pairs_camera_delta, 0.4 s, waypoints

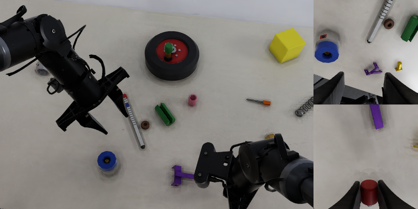R 163 184 675, -4 50 87, 32 -82 48, 21. L -94 31 653, 43 62 66, 75 -65 12, 48. Camera 722, 0 -49 -87

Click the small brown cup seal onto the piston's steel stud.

R: position x=-1 y=-6 z=-11 rotation rx=-4.5 ry=+8.4 rz=+28.7 grip=-21 | L: position x=+7 y=+2 z=+14 rotation rx=+7.7 ry=+7.4 rz=+15.8 grip=-1
